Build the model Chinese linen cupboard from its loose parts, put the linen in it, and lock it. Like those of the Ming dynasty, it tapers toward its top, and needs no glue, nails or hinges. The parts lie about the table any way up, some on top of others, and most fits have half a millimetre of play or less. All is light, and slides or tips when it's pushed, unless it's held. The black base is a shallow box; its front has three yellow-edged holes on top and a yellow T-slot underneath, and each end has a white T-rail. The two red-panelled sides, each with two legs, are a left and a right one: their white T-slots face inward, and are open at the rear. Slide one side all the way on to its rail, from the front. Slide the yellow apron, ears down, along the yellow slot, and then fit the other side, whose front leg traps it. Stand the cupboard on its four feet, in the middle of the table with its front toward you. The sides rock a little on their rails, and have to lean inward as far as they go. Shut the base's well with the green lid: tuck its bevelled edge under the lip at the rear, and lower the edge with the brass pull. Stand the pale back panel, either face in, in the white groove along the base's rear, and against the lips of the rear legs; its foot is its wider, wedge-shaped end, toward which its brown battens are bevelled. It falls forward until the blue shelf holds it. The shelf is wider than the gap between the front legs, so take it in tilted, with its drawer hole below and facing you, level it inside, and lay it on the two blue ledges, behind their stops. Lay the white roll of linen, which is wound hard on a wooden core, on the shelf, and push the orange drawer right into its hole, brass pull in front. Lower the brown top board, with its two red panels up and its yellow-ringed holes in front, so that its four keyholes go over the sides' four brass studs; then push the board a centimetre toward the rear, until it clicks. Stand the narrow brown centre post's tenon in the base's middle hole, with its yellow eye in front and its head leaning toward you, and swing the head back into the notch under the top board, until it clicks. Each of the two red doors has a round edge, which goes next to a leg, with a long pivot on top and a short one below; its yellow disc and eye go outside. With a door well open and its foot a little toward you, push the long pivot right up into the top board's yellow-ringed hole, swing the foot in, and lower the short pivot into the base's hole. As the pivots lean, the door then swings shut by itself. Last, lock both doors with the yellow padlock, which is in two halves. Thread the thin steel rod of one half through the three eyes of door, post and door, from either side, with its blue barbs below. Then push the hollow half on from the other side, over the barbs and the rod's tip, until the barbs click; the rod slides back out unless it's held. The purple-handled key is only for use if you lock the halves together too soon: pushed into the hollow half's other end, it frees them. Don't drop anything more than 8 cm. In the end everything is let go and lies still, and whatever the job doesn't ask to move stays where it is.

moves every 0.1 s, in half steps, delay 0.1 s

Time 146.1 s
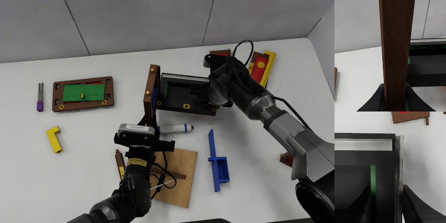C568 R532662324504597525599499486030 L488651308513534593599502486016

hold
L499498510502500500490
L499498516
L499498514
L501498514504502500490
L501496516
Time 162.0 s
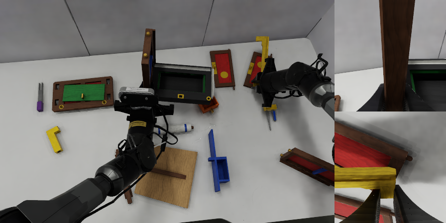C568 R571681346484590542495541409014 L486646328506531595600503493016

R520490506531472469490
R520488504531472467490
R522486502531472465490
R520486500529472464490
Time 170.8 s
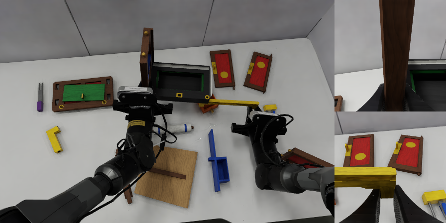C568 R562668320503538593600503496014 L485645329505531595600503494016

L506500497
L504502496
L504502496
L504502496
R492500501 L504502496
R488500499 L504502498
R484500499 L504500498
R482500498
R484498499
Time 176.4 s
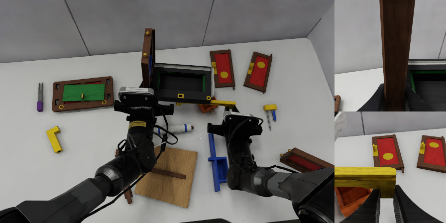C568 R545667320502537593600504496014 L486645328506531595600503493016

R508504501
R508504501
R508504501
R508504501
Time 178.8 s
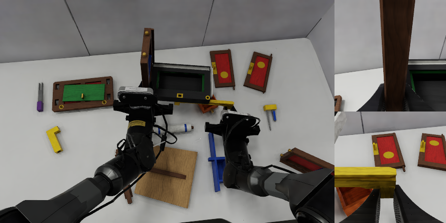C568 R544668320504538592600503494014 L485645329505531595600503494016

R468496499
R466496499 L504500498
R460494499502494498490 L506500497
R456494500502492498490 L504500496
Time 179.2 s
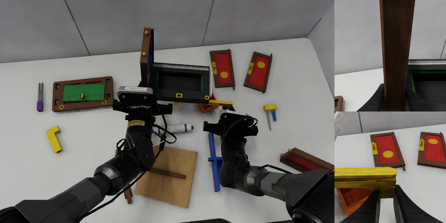C568 R543668320507539592600504491014 L485645329505531595600504494016

R454494500502492498490 L506500497
R458494498502490500490 L506500497
R472496498500492500490
R478498498500494500490
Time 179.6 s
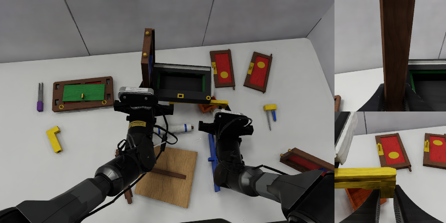C568 R540667321506538592600503492014 L486645328505531595600503493016

R478498498500494500490
R478498498502494500490
R480498498502494500490
R482498498
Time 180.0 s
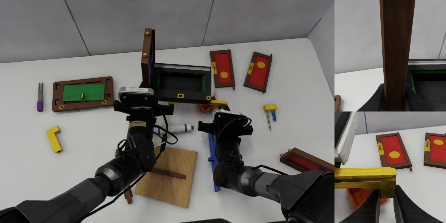C568 R539667321506539592600503492014 L486645328505531595600503493016

R486498499
R494498499 L496500502
L496500504
L496500504
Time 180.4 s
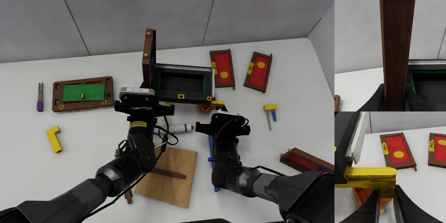C568 R537667320505538592600504494014 L486645328506531595600503493016

L496500502
L496500502
L496500502
L496500502
L496500502
L496500502
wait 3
R492500501
R484500501
R478500502500502500490
R472500502
R472500504
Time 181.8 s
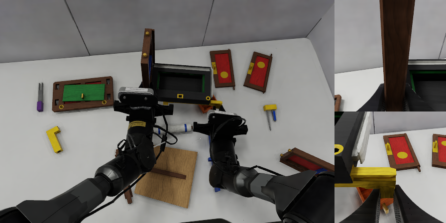C568 R535667321504538593600503495014 L486646328505531595600503493016

R476500502
R476500502498506502490
R478502502498506502490
R476502504498506502490
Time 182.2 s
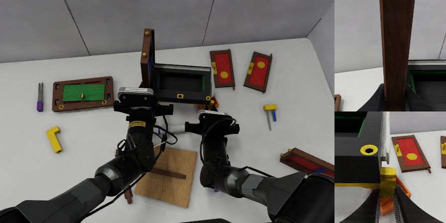C568 R529667321503537593600503496014 L486646328505531595600502494016

R478502504498506502490
R481502506498504504490
R483502509498500504490
R485500511 L506500499
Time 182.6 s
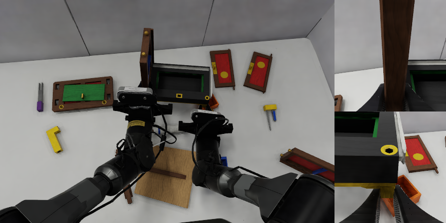C568 R525667321503537593600503495014 L485646329505531595600503494016

R487500513500498504490 L508500497
R489500511 L510500497
R491500507 L510502495
R500494500500504502490 L512502495
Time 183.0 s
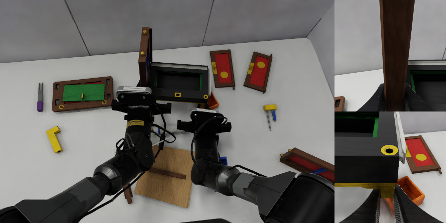C568 R524667322503537593600504496014 L484645329504531595600504495016

R506488495500506500490 L510502495
R509492493498508500490 L510502495
R511498491498508500490 L508502497
R511504493496508500490 L506502499
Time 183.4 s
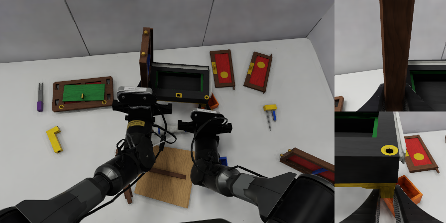C568 R525667322505537593600503494014 L485645329504531595600504494016

R508502495498506500490 L504502498
R506502497
R504500498
R504500498
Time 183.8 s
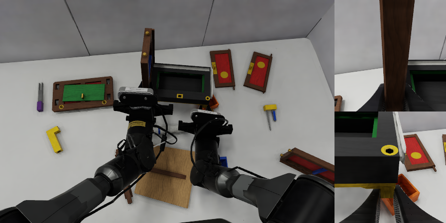C568 R526667321506537593600503493014 L485645328505531595600504494016

R504500498
R504500498
hold
hold
hold
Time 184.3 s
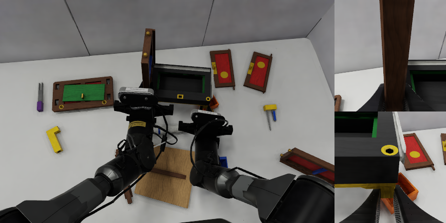C568 R526667321507538592600503491014 L486646328505531595600503493016

hold
hold
R500500502500500502517
R500500502498500502517
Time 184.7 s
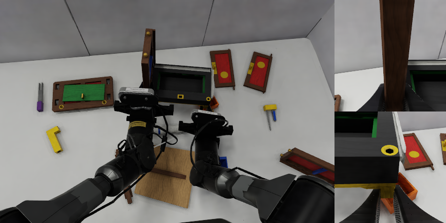C568 R526667321507538592600502491014 L486646328506531595600503493016

R500500502498500502514 L496500502
L490500505
L488500505
L490500505
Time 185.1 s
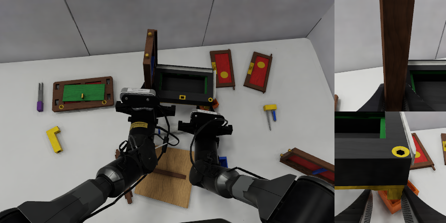C568 R526667321507538592600502492030 L487645328507531595600502492016

L490500505
R503494484 L490500505
R501486468 L492500503
R501480446500500498500 L494500503
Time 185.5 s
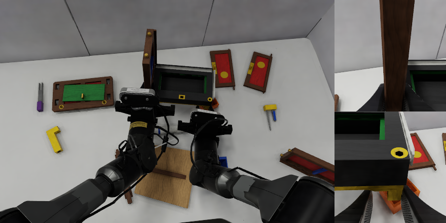C568 R525666320506539592600504492030 L487646328506531595600502493016

R502476430498498498500 L496500502
R506480450490486497500 L496500502
R510484479482474496500
R514490499476464494500
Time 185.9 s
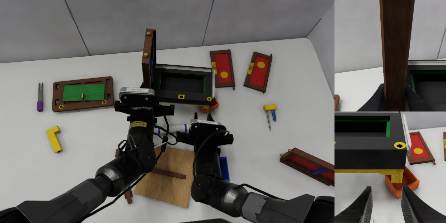C568 R523661312500541591600505497030 L486646328506531595600502493016

R513494509475458490500
R524494506477456486500
R530494503477454482500
R545494496480456478505
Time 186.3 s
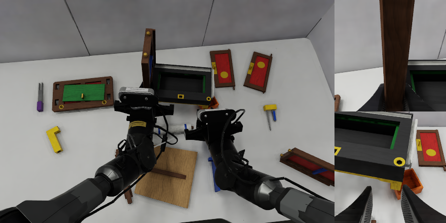C568 R525658314484551584599505516030 L486646328506531595600503493016

R555496491480456476505
R570500482480458472500
R580504477479460468500
R587510469479466466500
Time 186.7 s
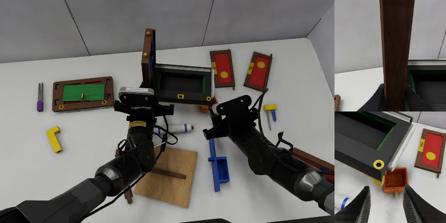C568 R534654314470563572591497541034 L486646328506531595600503493016

R589510468481470466500
R570508474486478473500
R570508474486482475500
R576508474484484475500
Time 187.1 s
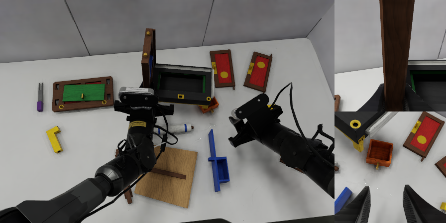C568 R547655309470574560582487556034 L486646328506531595600503493016

R576506474484486475500
R579508469482486474500
R581508467482486472500
R581510465482488474500
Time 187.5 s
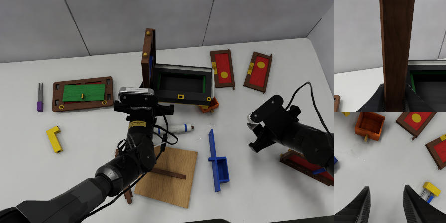C568 R559655305477583551575482564034 L486646328506531595600503493016

R581510463480490474505
R584510461478490474505
R579510463478492474500
R580512459476492474500
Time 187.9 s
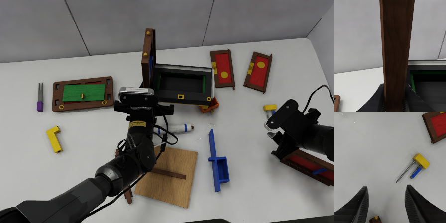C568 R572656299486590540568479571039 L486646328506531595600503493016

R582512457474492476500
R574512460476492478500
R574514458472490478500
R576518456468490475500
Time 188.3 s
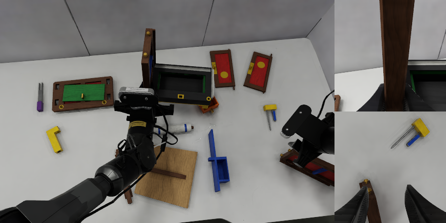C568 R584657293497596528561479576039 L486646328506531595600503493016

R557518465471492481500
R555522463467490481500
R560526459464488481500
R567522450460490478500
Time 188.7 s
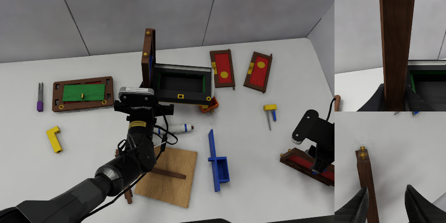C568 R593657289506598517555483581039 L486645328506531595600503493016

R563516445462492481500
R554510450467494483500
R535508465477496490500
R529504470483498492500
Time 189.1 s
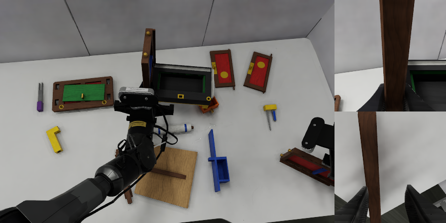C568 R603659282517598499549492587039 L486645328506531595600503493016

R524502472484500495500
R524502472486500495500
R522502476486500497500
R518502479488500497500
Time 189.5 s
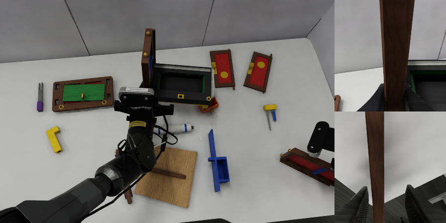C568 R607658279521597493548496588039 L486645328506531595600503493016

R516502479490500497500
R516502479490500497500
R516502479490502497500
R514502481490502497500
